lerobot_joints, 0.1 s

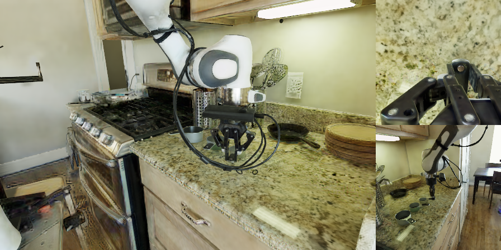R joints -5 29 3 -112 -3 140 -35, 615 -28 35, -2 -2 -100, -57 82 0, 25. Camera 216 -484 341, 46 83 -32, 87 -49 -4
{"j1.pos": -5.4, "j2.pos": 28.7, "j3.pos": 3.1, "j4.pos": -111.6, "j5.pos": -3.1, "j6.pos": 139.8, "j7.pos": -35.2, "grip.pos": 28}

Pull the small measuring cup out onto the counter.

{"j1.pos": -5.4, "j2.pos": 28.3, "j3.pos": 3.1, "j4.pos": -112.1, "j5.pos": -3.0, "j6.pos": 139.9, "j7.pos": -35.2, "grip.pos": 50}
